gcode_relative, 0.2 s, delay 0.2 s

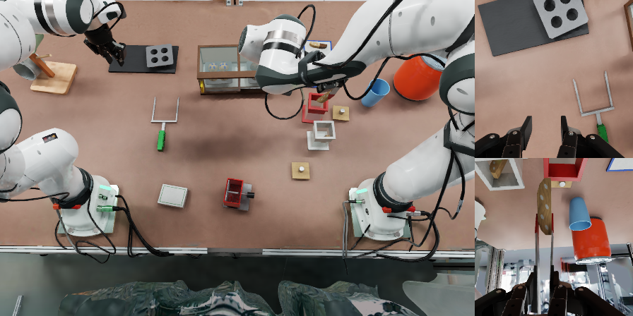R 314 -337 294, 0 -88 -48, 100 -2 4, 27. L 427 416 241, 0 0 -100, -25 -97 0, 41. Camera -234 -27 1034, 36 1 -93, 1 -100 -1

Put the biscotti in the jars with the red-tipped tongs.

T1 G91 G1 X-18.7 Y1.0 Z-3.5 A-2.6 B0.2 C0.0 S25.1
T2 G91 G1 X0.0 Y0.0 Z0.0 A0.0 B0.0 C0.0 S39.9
